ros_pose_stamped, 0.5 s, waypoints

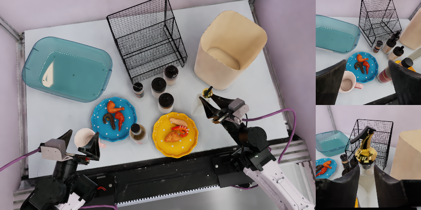R 235 -180 259, 86 47 17, 48 -88 0, 27. L 171 230 306, 94 -32 -13, -29 -94 19, 86. Camera 25 17 1046, 26 -4 -97, -17 -99 -1
right_pose: {position: {x: 0.2350, y: -0.1804, z: 0.2591}, orientation: {x: -0.625, y: -0.161, z: -0.740, w: 0.189}}
right_gripper: {position: 0.0266}
left_pose: {position: {x: 0.1706, y: 0.2300, z: 0.3062}, orientation: {x: 0.751, y: -0.051, z: 0.636, w: 0.170}}
left_gripper: {position: 0.0856}

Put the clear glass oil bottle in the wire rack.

right_pose: {position: {x: 0.2322, y: -0.1866, z: 0.3468}, orientation: {x: -0.635, y: -0.164, z: -0.730, w: 0.194}}
right_gripper: {position: 0.0000}
left_pose: {position: {x: 0.1706, y: 0.2301, z: 0.3062}, orientation: {x: 0.751, y: -0.051, z: 0.636, w: 0.170}}
